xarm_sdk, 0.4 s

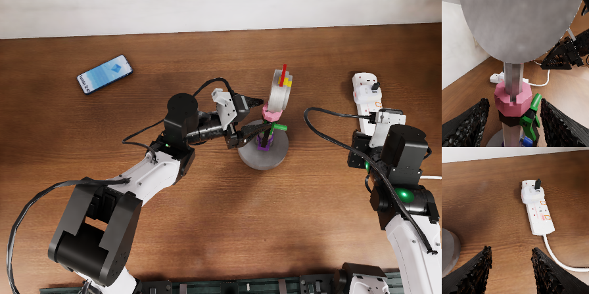R 318 -304 177, 75 -13 -65, -18 -98 0, 41. L 364 -71 220, 23 -97 -8, -97 -23 0, 58. Camera 33 24 906, 35 0 -94, -4 -100 -1
right.set_servo_cartesian([318.0, -303.8, 177.3, -180.0, -49.7, -10.1])
right.set_gripper_position(366)
left.set_servo_cartesian([364.3, -71.0, 220.0, 176.7, -85.7, -73.3])
left.set_gripper_position(521)

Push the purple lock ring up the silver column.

right.set_gripper_position(369)
left.set_servo_cartesian([357.8, -52.6, 226.0, 179.2, -85.8, -76.2])
left.set_gripper_position(527)
